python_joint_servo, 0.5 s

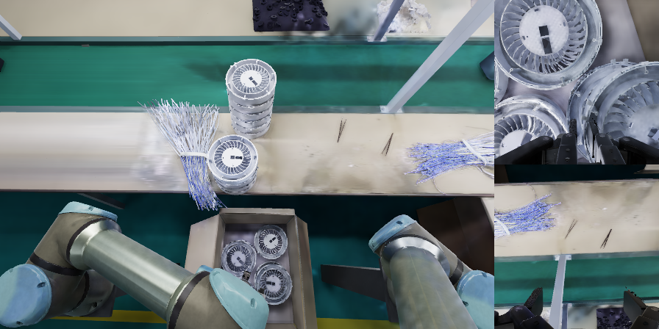R joints 44 -127 112 -95 -71 -40, 368 -526 513, 45 1 -89, 4 100 3, 88. L joints -23 -18 120 -193 -90 -182, -35 30 -245, 0 1 -100, -94 34 0, 16. Camera 77 -3 867, 36 2 -93, 1 -100 -1
right.servo_j([0.763, -2.215, 1.950, -1.651, -1.238, -0.693])
right.gripper.move(0.088)
left.servo_j([-0.395, -0.306, 2.102, -3.367, -1.569, -3.174])
left.gripper.move(0.016)

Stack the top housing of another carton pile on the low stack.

left.servo_j([-0.394, -0.295, 2.093, -3.369, -1.568, -3.172])
left.gripper.move(0.000)
